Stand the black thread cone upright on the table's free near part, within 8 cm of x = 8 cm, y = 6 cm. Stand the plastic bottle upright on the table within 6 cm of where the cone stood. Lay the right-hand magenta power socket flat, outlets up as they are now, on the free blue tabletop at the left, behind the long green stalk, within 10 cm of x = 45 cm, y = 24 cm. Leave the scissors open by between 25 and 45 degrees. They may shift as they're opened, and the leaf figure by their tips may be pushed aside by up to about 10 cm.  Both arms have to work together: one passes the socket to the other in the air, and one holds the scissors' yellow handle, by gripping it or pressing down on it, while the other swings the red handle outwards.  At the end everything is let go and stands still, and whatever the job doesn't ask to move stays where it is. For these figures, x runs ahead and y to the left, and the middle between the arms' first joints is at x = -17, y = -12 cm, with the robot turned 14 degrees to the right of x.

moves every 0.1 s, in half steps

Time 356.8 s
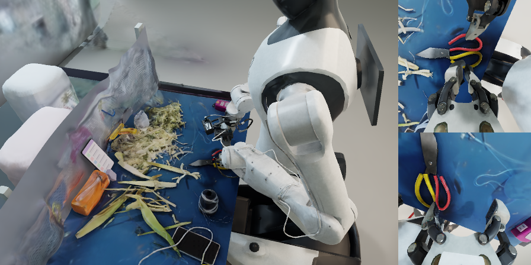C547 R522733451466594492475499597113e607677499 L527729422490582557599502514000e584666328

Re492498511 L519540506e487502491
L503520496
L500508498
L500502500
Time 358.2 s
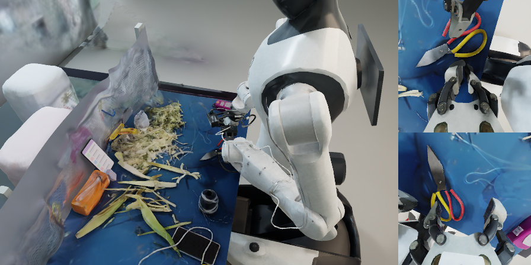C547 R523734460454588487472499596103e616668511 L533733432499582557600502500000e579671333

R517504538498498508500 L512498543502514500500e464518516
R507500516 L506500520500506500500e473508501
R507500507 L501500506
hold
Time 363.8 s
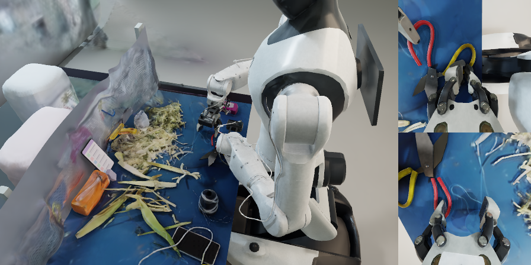C547 R507740466477586455410499544080e592665525 L538738442513581557597502475000e558675334

L501506494
L501506494
R502478498 L499494494
R504458499 L499482494
R513440519500502502500 L489458484
R523436539502506502500 L479444472e480488468
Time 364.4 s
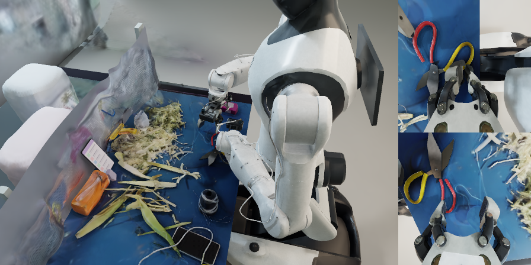C547 R509731467476585454411499545080e594662528 L538733440514582556597501475000e558674333

R534454557501522506500 L469446461e470482457
R541472563498538510500 L463450458
R553492563497544507500 L472462468
R554500557497546507500 L480474478
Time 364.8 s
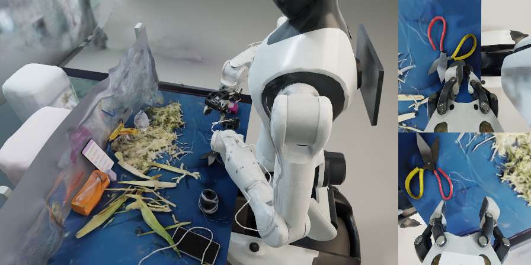C547 R515725480457581462428494569080e607646537 L532725433513582556597501475000e554671326

R555504555497546507506 L492486490e479490484
R555506551497546507506 L494494497e478492488
R555506551497546507507
R556506547495546507500
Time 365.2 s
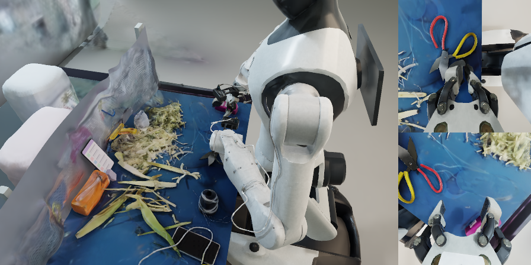C547 R522725491438576478457491590087e614630540 L531724432513582556597502475000e551670324

R556506547495546507500
R554506549492548509500e589498448
R549504552492550509505e596506435 Le485496493
R546502556494552509505 Le485494493
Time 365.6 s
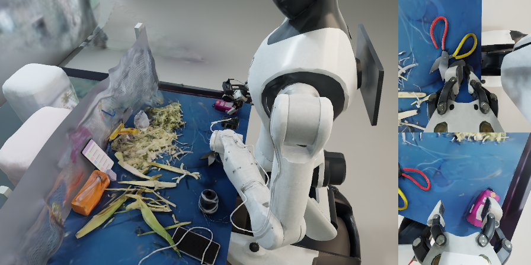C547 R531725502429570497490494599091e629628531 L531723432513582556597502475000e550670324

R544500557496552511505
R544502555494552511500
R540504546494546509500
R535502539497538507500
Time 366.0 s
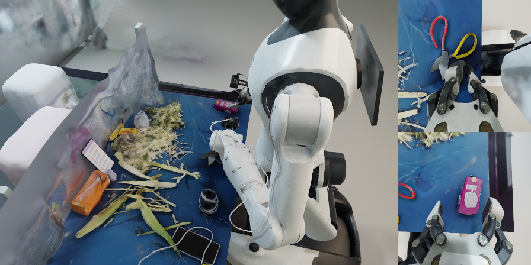C547 R539725512426564520524498597094e641630519 L531723432513582556597502475000e549670323

R523502527497524506500
R515502517498514502500e521506465
R507500507500506500500e512504478
R501498504
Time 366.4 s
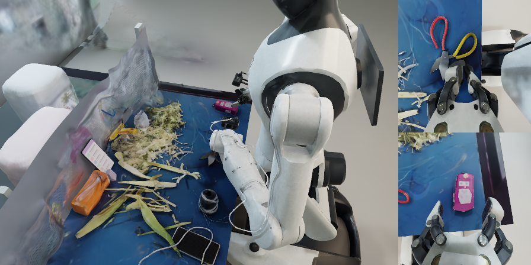C547 R542726515427564526533499594094e644631513 L531723432513582556597502475000e549670323

hold
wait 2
R498516502500504500500
R498534502
R498552502498506500493
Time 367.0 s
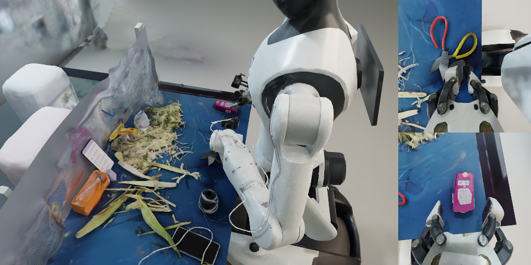C547 R541730515428564528535499594094e644635512 L531723432513582556597502475000e549669323

R498558502498506500493
R498546500498504502483
R498532500500502500487
R500516500500500500460
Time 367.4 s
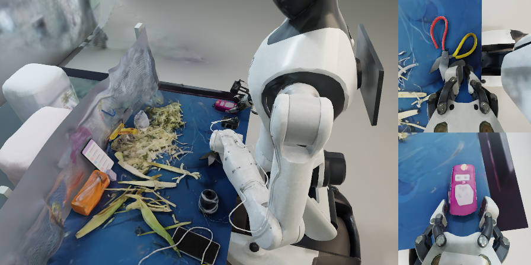C547 R541737515428564529537500593071e642641510 L531723432513582556597502475000e549669323

R500506500500500500464
R502502500500500500476
R502502500500500500479
R502502500500500500479
R502502500500500500479
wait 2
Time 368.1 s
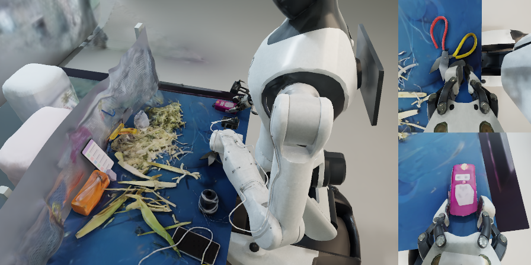C547 R541738515428563529537500593064e642641510 L531723432513582556597502475000e549669323

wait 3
R502482500 L494496497502500498514
R502460498 L487492495502500498507
R487426485500490500490 L471488492502500500509
R473406470500480502490 L465484491504500501500
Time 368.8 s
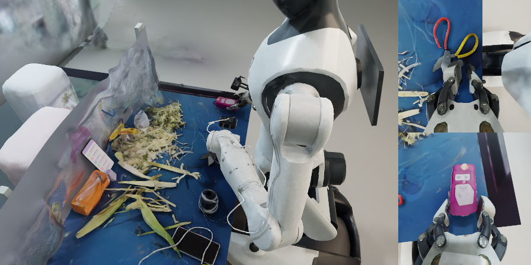C547 R541729514428564526534500594064e643635513 L529721431514580558597501475009e547668322

R459418449502466502490 L454478487506500499515
R452442434500456502490 L446472483508500500512e464478477
R445464424500450502490e466490548 L434470481508498502521e458474476
R443474424502448502490e460506547 L433472479508498500515
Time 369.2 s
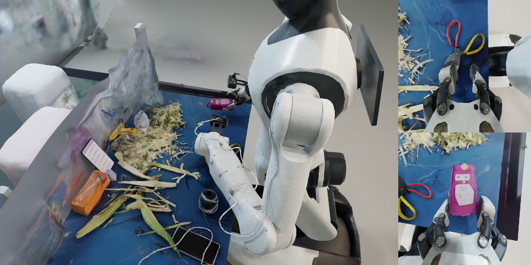C547 R532720501424565503504500600064e638629523 L519715428516576563597501475030e541664318

R443478426502448502490 L432470481508498500522
R441478424499448504490 L431470479508498500515
R442478422499448504490 L432468481508498500522e459468480
R441480424502450502490 L430470480508498500515e455464479
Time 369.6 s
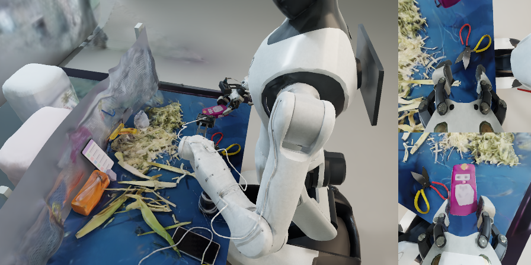C547 R522717485428565475468501595064e626632533 L507708425516571569597501476056e535660315

R441478425501450504490 L433470479508498500521
R441476425501448504490 L435470479508498500514
R441478427501448504490 L440472482506498499518
R436476429499450506490 L446476485506498499512e465470489
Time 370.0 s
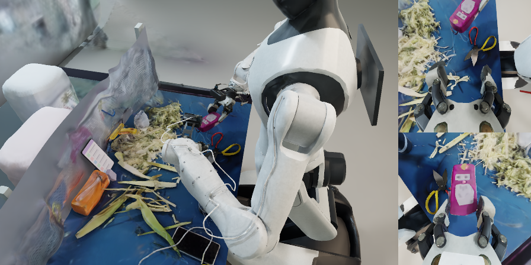C547 R513715469443565450436502577064e612642537 L495702422517566573597501477079e529655313

R432474428499452506490 L456480487504500499513e466466487
R432472428499452506490 L464488485502500500508
R433472426499452506490 L475492491502500500507
R435474426499454506490 L483496495
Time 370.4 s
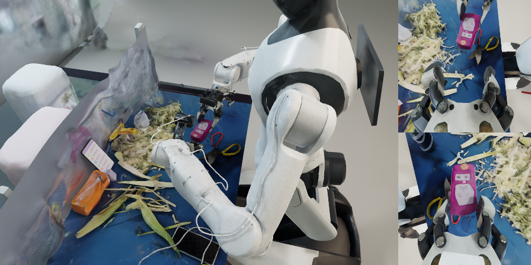C547 R503713455463565433413502549064e597659531 L489700420517564575597501477091e525651311

R440474431499458506490 L490496498e481476490
R447476439499462504490 L496498499e482472488
R461482460499474504490 L499502496
R472486474497484504490
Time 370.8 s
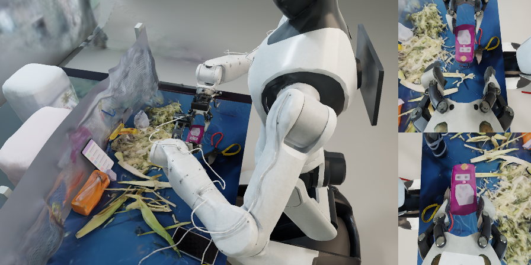C547 R495710445479564426404500528064e580666525 L489699420517564575597501477092e522648310

R490494490500492502490e472488509
R495494495e485486513 Le495490495
Le495490495
R500496500
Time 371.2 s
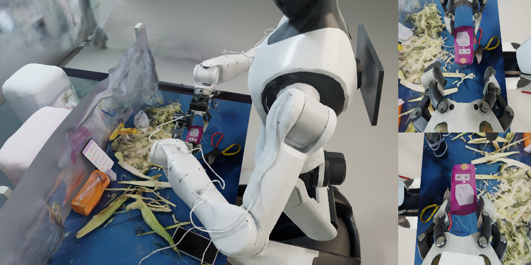C547 R494710444480564426403500526064e577665526 L489699420517564575597501477092e522647310

R500496500
R500496500
hold
hold
hold
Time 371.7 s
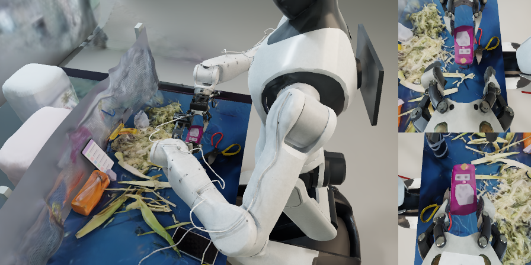C547 R494709444480564426403500526064e577665526 L489699420517564575597501477092e521647311

L502514513
L507528528
L513544547502500498494
L516552556502500498494
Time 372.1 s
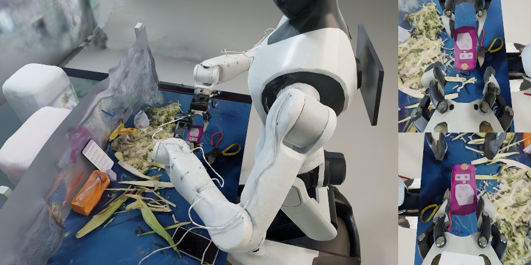C547 R494709444480564425403500526064e577665526 L489705426516564575597502477089e521651314

L514540543502500498483e486516528
L511522529500500498486e483500515
L502512509498500502460
L501504504500500500464
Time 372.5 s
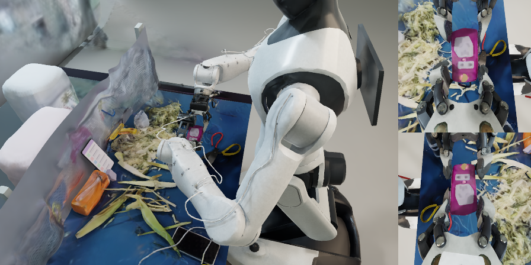C547 R494709444480564426403500526064e577665526 L491710431516564575597501478061e519653318

L500500500500500500476
L500500500500500500482
L502500500500500500482
L502500500500500500482
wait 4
R500500498500500500535
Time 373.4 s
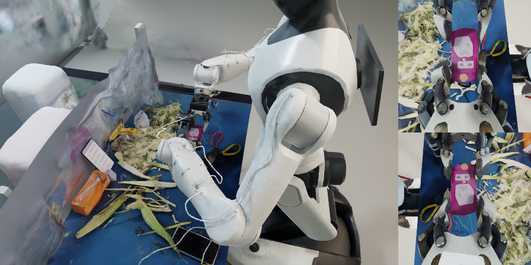C547 R494709444480564426403500526066e577665526 L491710431516564575597501478058e519653318

R500500498500500500535
R500500500500500500528
R500500500500500500508
hold
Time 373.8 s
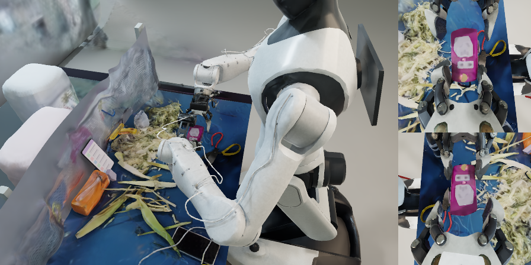C547 R494709443480564425403500526097e577665526 L491710431516564575597501478058e519653318

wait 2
R503492517
R505482536
R488478561502506498500 L485502481500492500490
R471478574505512497500e496456540 L473502460500482500490
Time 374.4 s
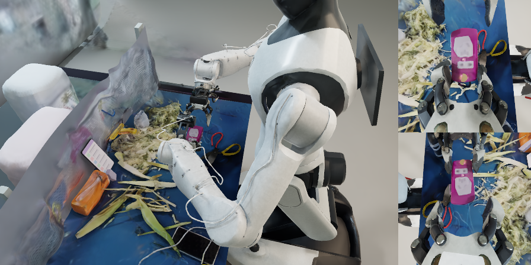C547 R493705451479563426404501528097e577662529 L490710429514564576598501481058e520652316

R429490572509520498500e469470523 L447506425500468500490e525460444
R398504564511526496500 L435506402500458498490e535450433
R382508551509528494500 L425512382498452500490
R377508548509530496500 L427510380498452500490
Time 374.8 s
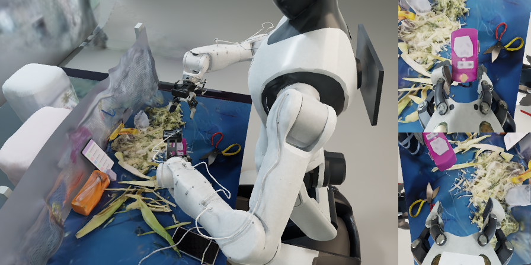C547 R474706463469569435411502545097e567659529 L476711410491564577599501511058e527643304

R375508547509530496500 L426510378498452500490
R377508548509530494500 L425510380498450500490
R375508547509530494500 L424512377498450500490
R375506547509528496500 L426512376498452500490e529470475
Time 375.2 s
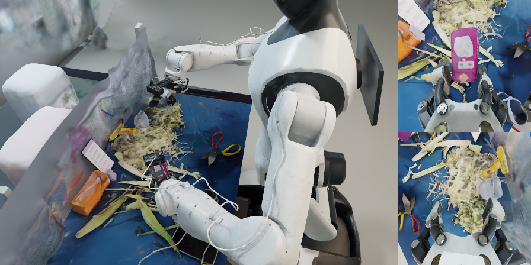C547 R449708473459574447422501563097e552659521 L461712386465564569589501545058e533634296

R386506543509526496500 L424510375498450500490e526476481
R396506541509526496500 L422510375500450500490
R425504528507518497500 L422510375498450500490
R452502517502512498500 L423510373498450500490
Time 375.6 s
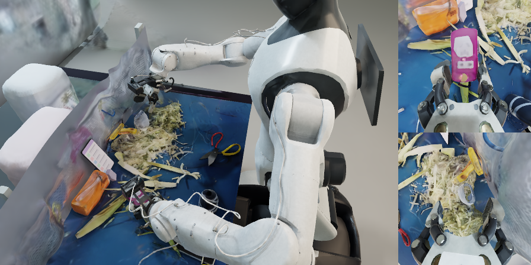C547 R431709480453578458432500574097e539655513 L446714362444564552568500573058e536630294

R478502510 L424508377498452502490
R493502505 L422510375498450502490
L423520379500452500490
L427534384500456500490
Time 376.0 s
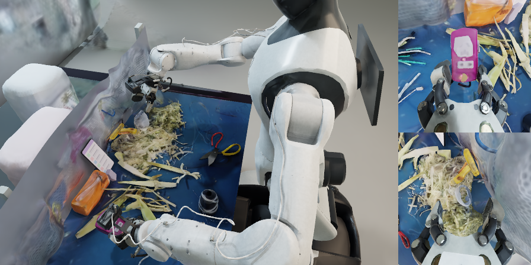C547 R429709481453578458434500575097e537653512 L429719335429565528537500593058e536635296

L440560409500470502490e495574536
L456580434500482502490e489584547
L477580461500490498490
L483564474
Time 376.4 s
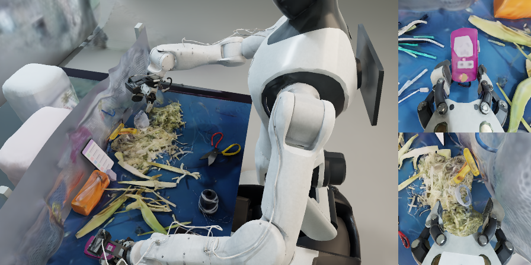C547 R429709481453578459434500575097e537653512 L424732326427565522530501595058e534646303

L488542489
L495532495
L496514497
L498504498
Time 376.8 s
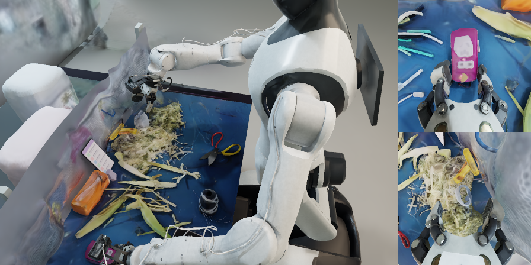C547 R429709481453578459434500575097e537653512 L423738326427565522529501596058e532650306

hold
hold
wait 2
R497522495 L498498500502500502531
R493544493502498498500 L498498500502500502531
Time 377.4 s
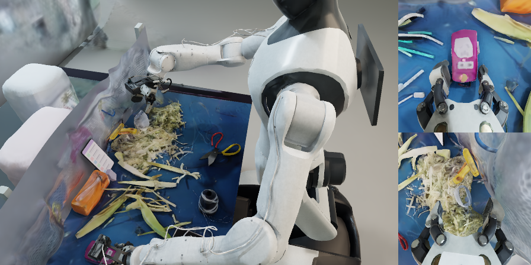C547 R429712480453578459434499575097e536653510 L422737326426564522529501596072e532649306

R492572486502498498489 L505486497500500500524
R487584485500500498489 L509470498500500498506
R496572491500500498472 L520438492500500500506
R498548498500500498478 L531420490500502500506
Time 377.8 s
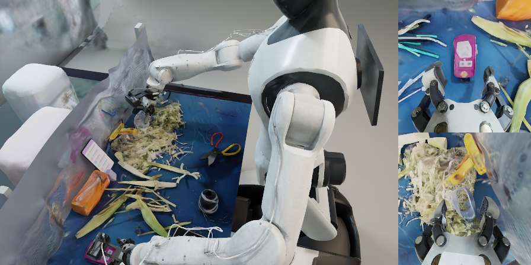C547 R427725478453578459433499574073e531653503 L425729324426564522529500596090e535643301

R500520502500500498460 L545424486498502500517
R500506500500500498460 L556438484498502500514
R500498500500500500471 L549462489498502500513
R502502502500500500474 L534478492498502500506
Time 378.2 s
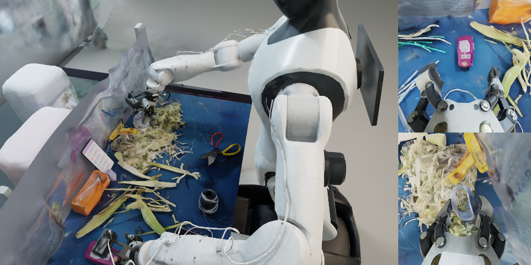C547 R426727478454578459433499574053e530652502 L433717322426564522529501596108e540629292

R502502502500500500475 L517492497
R502502502500502500475 L507498497
R502502502500502500476
R502502502
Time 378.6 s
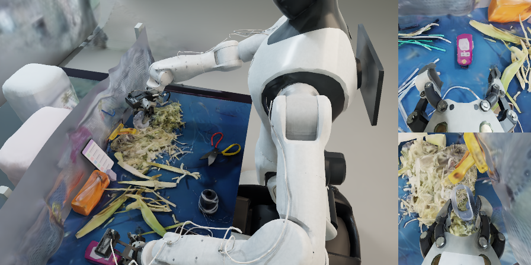C547 R426727478453578459433499574053e531653502 L435717321427564522529501596109e540626292

hold
hold
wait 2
R502480502
R502456502
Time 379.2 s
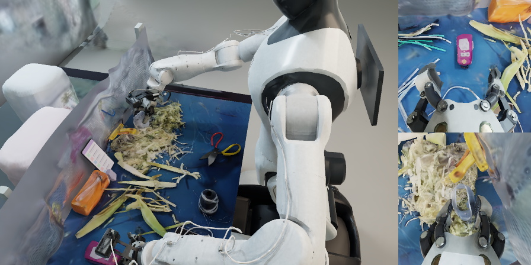C547 R427725479454579459434500575051e532653504 L435717321426564522529501596109e540626292

R498414500
R499384494499498504479
R525398499499498504480
R552426504499498504480
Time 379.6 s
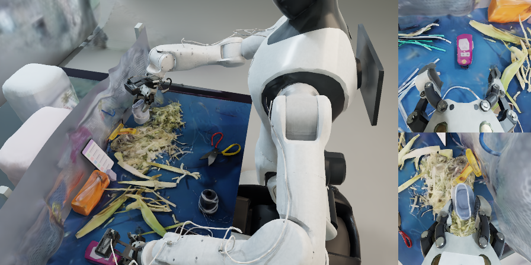C547 R431707479454579459434500575048e539654512 L435717321426564522529501596109e540626292

R594470510
R618490513
R636506514
R638504514
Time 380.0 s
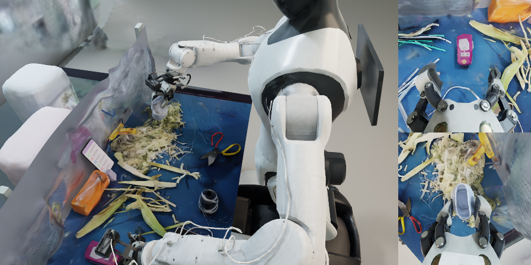C547 R455706482453579459434499575048e559659526 L435717321426564522529501596109e540626292

R638504514e629502551
R638504514e629486547
R638504512
R638506514
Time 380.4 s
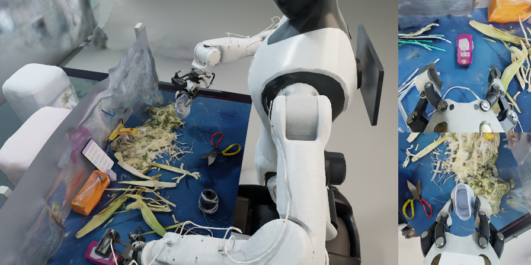C547 R481706486453578459434499575048e584652536 L435717321426564522529501596109e540626292

R639508517
R642508515
R638518514
R636528512
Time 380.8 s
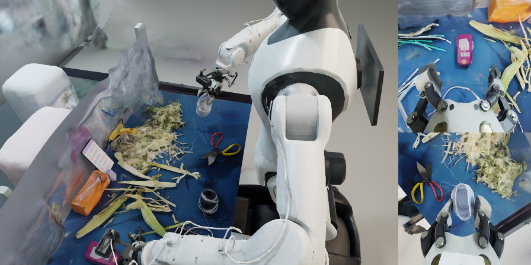C547 R506708489450577459435498576048e599626546 L435717321426564522529501596109e540626292

R604558508503496494490
R575582504503496493490e498502500
R533574498
R515558499
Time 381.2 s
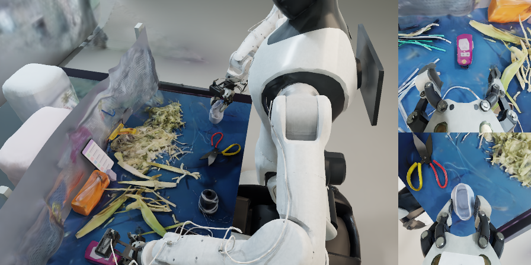C547 R519721491454579460433498574048e598618548 L435717321426564522529501596109e540626292

R500538498
R496526497
R494512497
R494502497
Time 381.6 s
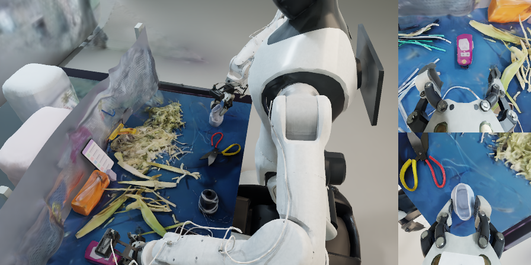C547 R519726490454579459433499574048e602626546 L435717321426564522529501596109e540626292

hold
hold
hold
R498500500498500500540
R500500500500500500540
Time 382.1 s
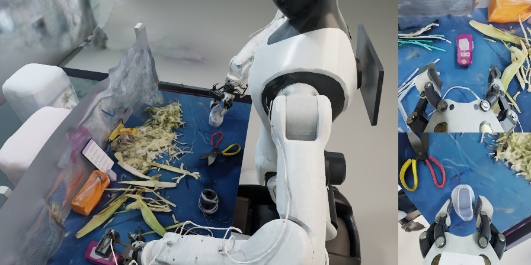C547 R519726491454579459433499574065e602626546 L435717321426564522529501596109e540626292

R498498500500500500536
R499498496500500500516
hold
hold
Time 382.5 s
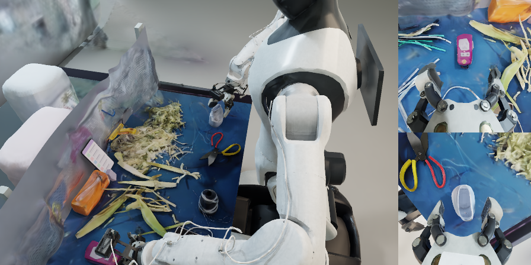C547 R519726490454579460433499575091e601624546 L435717321426564522529501596109e540626292

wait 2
R505478505500500500506
R510456510500500500506
R521432518502496500513
R528416522502496498510
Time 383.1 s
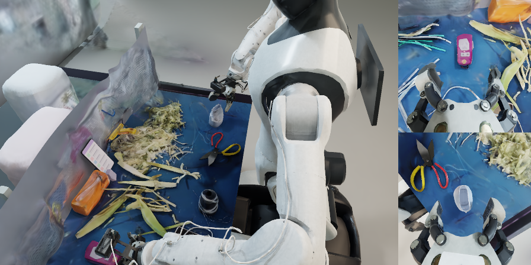C547 R521715492452577458434500575102e593607548 L435717321426564522529501596109e540626292

R528434522505496497510
R517454518504498499505
R506478509
R501494504
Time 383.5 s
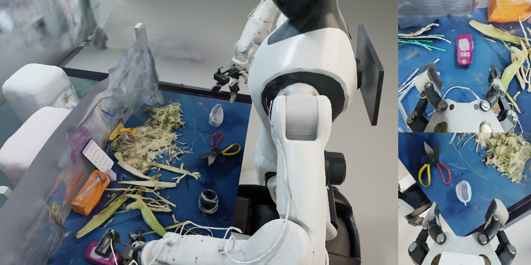C547 R523707495453578459433499574109e586589545 L435717321426564522529501596109e540626292

hold
hold
hold
hold
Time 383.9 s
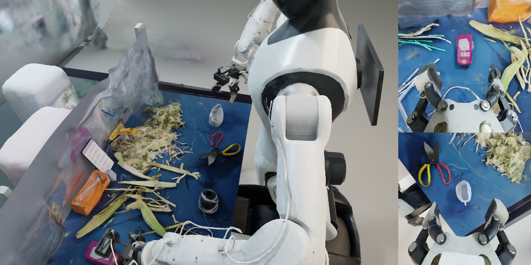C547 R524707495453578459433499574109e586589545 L435717321426564522529501596109e540626292

hold
hold
hold
hold
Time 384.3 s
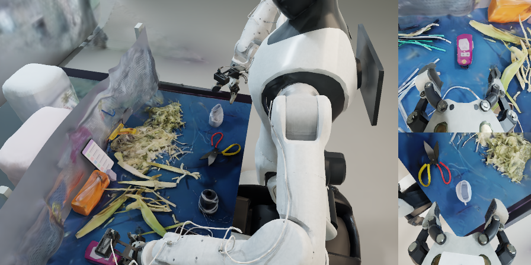C547 R524707495453579459433499574109e586589545 L435717321426564522529501596109e540626292

hold
hold
hold
hold
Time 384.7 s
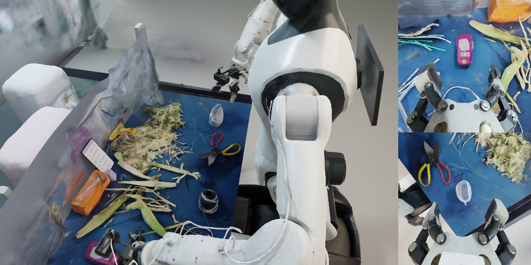C547 R524707495453579459433499574109e586589545 L435717321426564522529501596109e540626292

done
